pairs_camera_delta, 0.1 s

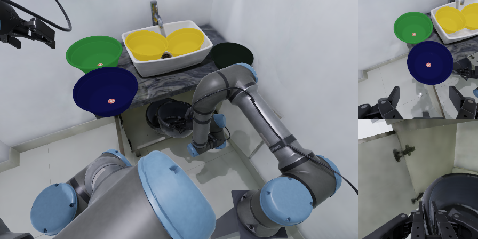R -45 35 1139, -87 8 48, 31 -67 68, 16. L -391 -204 521, -5 10 99, 100 -1 5, 88. Camera 1555, 3 -58 -82

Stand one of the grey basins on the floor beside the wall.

R: position x=+10 y=+7 z=-7 rotation rx=-0.9 ry=+0.1 rz=-0.1 grip=-16 | L: grip=+1
